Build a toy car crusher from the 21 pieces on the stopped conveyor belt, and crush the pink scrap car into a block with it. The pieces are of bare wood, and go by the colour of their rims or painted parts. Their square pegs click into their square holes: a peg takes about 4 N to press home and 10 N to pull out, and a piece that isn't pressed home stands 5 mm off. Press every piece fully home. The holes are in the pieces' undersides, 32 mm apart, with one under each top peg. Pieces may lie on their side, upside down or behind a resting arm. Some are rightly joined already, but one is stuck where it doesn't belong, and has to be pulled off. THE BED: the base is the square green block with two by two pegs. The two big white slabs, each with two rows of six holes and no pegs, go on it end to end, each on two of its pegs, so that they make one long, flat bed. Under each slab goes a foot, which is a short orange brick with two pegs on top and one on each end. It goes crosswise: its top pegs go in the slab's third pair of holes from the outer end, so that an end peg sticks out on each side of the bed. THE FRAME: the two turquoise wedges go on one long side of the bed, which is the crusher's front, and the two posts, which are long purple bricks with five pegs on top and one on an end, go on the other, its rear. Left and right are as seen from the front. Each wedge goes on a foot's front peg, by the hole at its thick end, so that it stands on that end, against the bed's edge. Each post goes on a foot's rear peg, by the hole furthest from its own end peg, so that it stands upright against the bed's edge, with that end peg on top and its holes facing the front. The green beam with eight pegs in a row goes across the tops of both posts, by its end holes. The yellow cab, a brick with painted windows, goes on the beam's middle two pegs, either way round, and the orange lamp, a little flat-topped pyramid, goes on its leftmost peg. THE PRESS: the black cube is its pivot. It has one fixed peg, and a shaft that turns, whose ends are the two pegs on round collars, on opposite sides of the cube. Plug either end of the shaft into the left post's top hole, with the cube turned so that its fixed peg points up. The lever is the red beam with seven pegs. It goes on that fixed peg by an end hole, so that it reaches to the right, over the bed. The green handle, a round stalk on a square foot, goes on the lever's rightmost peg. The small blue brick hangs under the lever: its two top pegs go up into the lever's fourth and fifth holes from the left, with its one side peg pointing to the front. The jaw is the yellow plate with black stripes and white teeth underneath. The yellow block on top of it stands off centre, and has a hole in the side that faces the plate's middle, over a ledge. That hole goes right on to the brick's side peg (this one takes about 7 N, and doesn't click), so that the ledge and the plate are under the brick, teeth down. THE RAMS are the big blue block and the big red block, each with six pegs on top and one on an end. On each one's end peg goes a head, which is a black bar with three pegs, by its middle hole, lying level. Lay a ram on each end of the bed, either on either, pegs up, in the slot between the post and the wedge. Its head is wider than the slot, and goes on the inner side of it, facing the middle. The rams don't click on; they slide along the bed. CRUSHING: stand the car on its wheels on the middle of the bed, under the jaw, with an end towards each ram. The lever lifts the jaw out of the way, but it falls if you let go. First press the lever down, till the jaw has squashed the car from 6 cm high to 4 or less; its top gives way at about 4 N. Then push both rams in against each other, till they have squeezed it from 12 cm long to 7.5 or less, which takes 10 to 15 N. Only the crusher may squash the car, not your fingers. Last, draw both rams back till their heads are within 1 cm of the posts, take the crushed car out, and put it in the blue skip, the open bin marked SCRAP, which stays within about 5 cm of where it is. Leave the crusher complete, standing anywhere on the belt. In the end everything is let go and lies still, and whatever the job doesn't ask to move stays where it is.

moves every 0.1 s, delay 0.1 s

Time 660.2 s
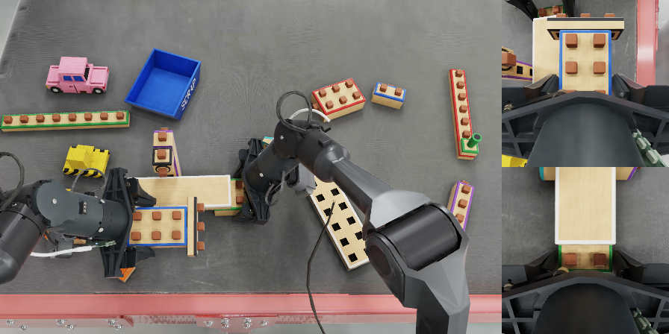C563 R501710342460592498495501600064 L464689319545587520502521402063

R512510466494497497490
R511510468494497496490
R510510472494497497490
R509510475494497497490
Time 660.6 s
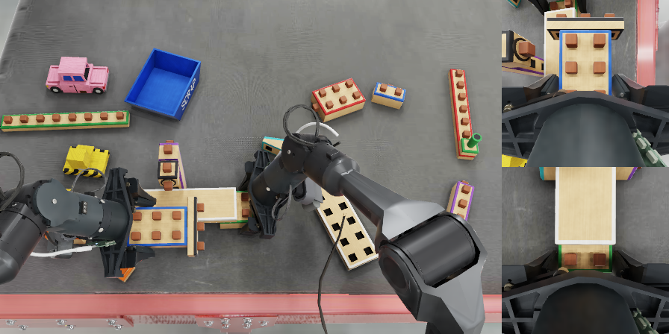C563 R504710336461592498496501600064 L464689319545587520502521402063

R507510478495496497490
R506510481494496497490
R504509486495498497490
R503508490496499498490
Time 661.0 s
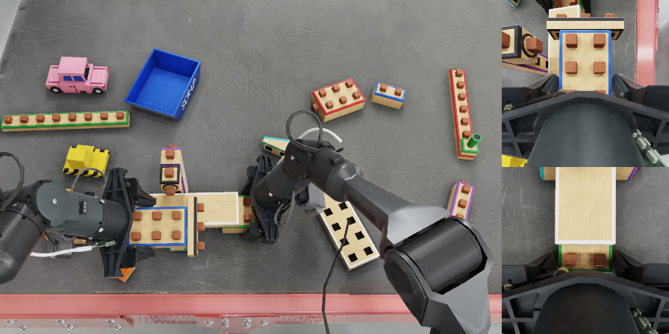C563 R505711334461592498496501600064 L464689319545587520502521402063

R503507492497499498490
R502506495498500499490
R501505498499501499490
R501505499
R501505497
R501505497
R501505497
R501505497
R501505497
R501505497
R501505497
R501505497
R501505497
R501505497
R501504497
R501505497
R501505497
R501504497
R501504497
R501505497499501499523
R501505497498501499523
R501505498498501499518
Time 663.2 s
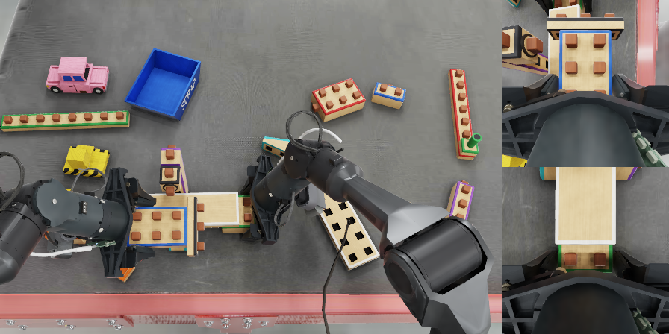C563 R505711333461592497497502600083 L464689319545587520502521402063

R501503500
R502503501
R502503501
R502503500
R502503501
R502503501
R502503500
R502503501
R502503501
R502503500
R502503501
R502503501
R502503500 L500502507498500500490
R502503501 L501503514497500500490
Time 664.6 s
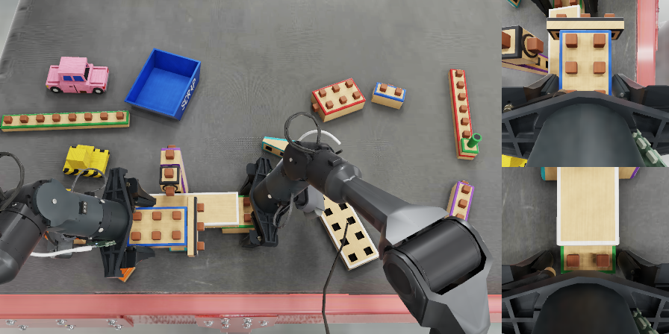C563 R505711333461592497497502600084 L464689319545587520502521402063

R502503501 L500503514
R502503500 L500501516498500499490
R502503501 L499501515
R502503501 L500500515498500499490
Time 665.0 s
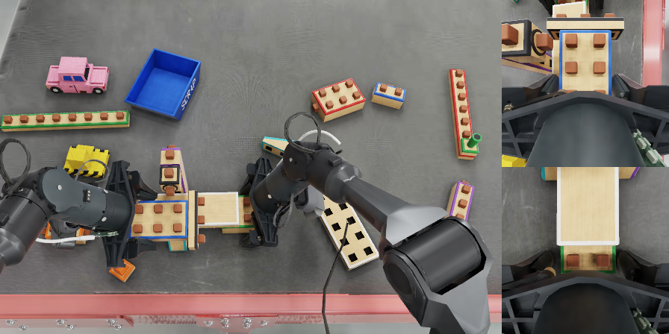C563 R505711333461592497497502600084 L464690323545588517503518402063

R502503500 L501499510
R502503501 L501498508
R502503501 L500497509
R502503501 L500497510
